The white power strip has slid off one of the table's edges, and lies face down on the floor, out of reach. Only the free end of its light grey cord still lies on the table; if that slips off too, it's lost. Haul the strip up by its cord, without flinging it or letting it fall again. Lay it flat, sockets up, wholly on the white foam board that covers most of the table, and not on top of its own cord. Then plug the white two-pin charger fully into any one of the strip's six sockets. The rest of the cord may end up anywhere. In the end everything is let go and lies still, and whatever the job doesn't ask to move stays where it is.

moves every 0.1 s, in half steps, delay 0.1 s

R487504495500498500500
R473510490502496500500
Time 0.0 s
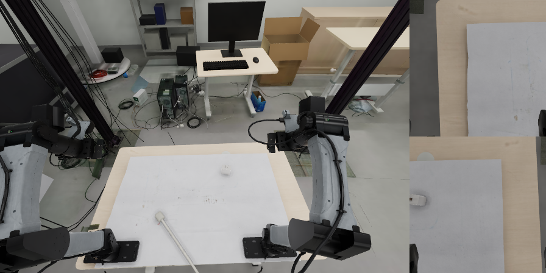C549 R571627349498589545600502501098 L395627345502589545600498500098

R449518481502492500500
R430516473506490501500
R426512473508490502500
R428514473510494502500
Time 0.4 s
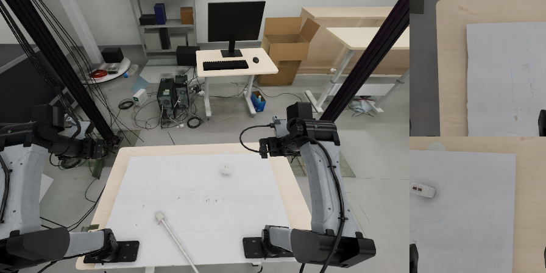C549 R562631346494590544600502508098 L395627345502589545600498500098

R430516475510496502500
R427520477508496502500
R452510486508500502500
R453510488507502504500
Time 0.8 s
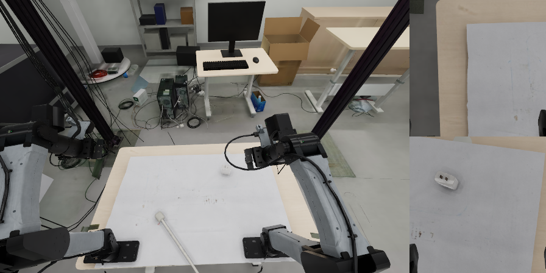C549 R548635341490589545598502517098 L395627345502589545600498500098

R448512485509500504500
R431518478510496502500
R450510486507498504500
R454510486507502504500
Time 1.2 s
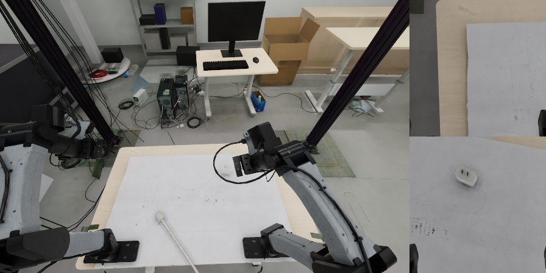C549 R538639337486588545597502524098 L395627345502589545600498500098

R450512486509502504500
R432520474510496502500
R455510483507500504500
R460510484509504504500
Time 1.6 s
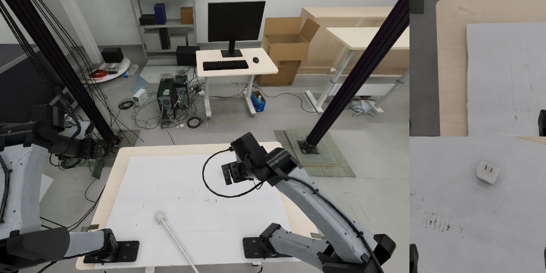C549 R528642332484587546595502530098 L395627345502589545600498500098

R457512479509502504500
R442522466509496504500
R441522459509496504493
R447522459511498504493
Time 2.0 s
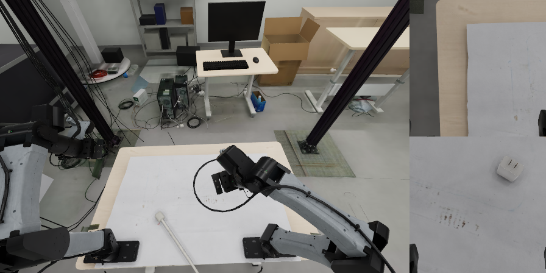C549 R519646327481587546593502536097 L395627345502589545600498500098

R451520459511498506500
R456522454511500506488
R459522453511500506488
R459522449511498506493
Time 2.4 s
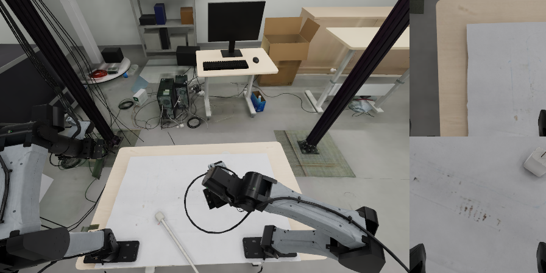C549 R510652317476585547590501543083 L395627345502589545600498500098

R464524448509500506487
R467526444509500506488
R469528443509498504493
R483518466509502504500
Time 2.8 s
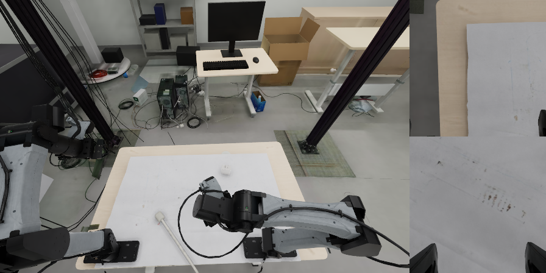C549 R503657305471584547586501550068 L395627345502589545600498500098

R483518466509504504488
R480520457509502504488
R476528440509496504494
R484522458507500504500
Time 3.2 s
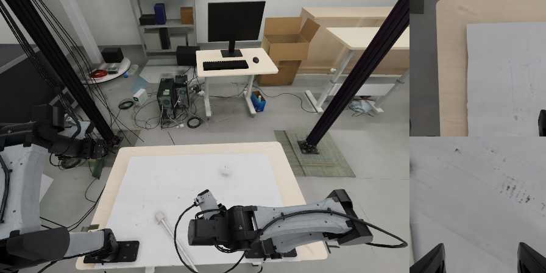C549 R499661296468582547584501555056 L395627345502589545600498500098

R490522461509502504488
R489522455509500506488
R486532440511494504493
R492522462509498504500
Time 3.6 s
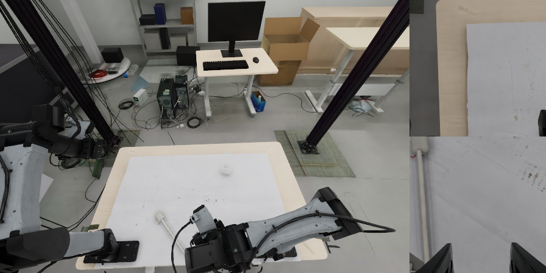C549 R496665286465581546580501559045 L395627345502589545600498500098

R495522464509502504500
R499526457509502506500
R500536441509498504500
R507542436509498504500
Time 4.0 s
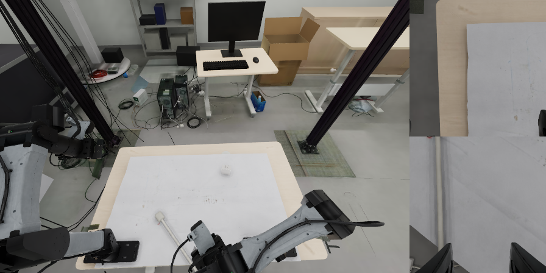C549 R494671276462580546577501563045 L395627345502589545600498500098

R510542441509500504500
R512540443509502506500
R511526468509504506500
R510522473509504506500
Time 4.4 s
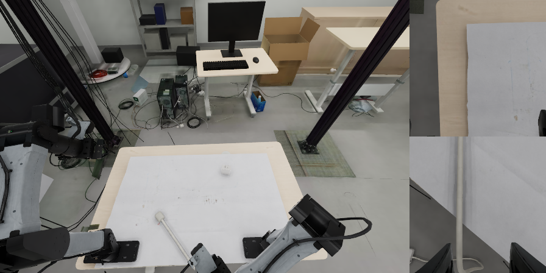C549 R495678263460580545574500567045 L395627345502589545600498500098

R511520478509504506500
R512522474509500504500
R511520478509500504500
R507512485509502504500
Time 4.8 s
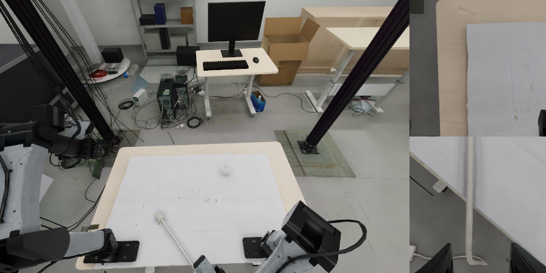C549 R497683257458579544573501568045 L395627345502589545600498500098

R506508491509502504500
R505504495509502504500
R503500495509500504500
R501500494509500504500
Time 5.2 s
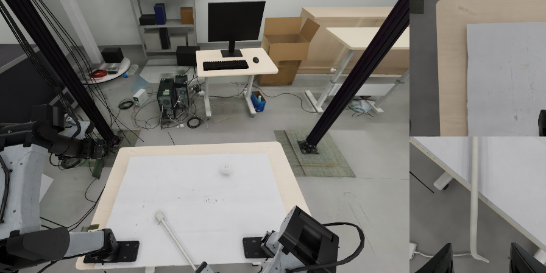C549 R498686253458579545573501568045 L395627345502589545600498500098

R501500494509500504500
R501498494509500504500
R498494498509500504500
R496490501509500504500
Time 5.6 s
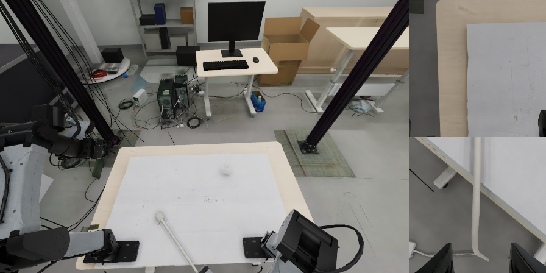C549 R499688251458579545573500568045 L395627345502589545600498500098

R495488505507500504500
R495488505507500504500
R496488507509500504500
R496488507509500504500
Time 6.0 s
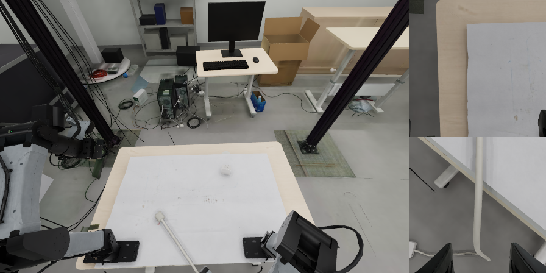C549 R499688251458579545573501568045 L395627345502589545600498500098

R496488507510500502500
R498488508510500502500
R498488508510500502500
R498488508510500502500
R498488508510500502500
R498488508510500502500
R498488508510498502500
R498488508510498502500
R500490508510498502500
R500490508508500500500
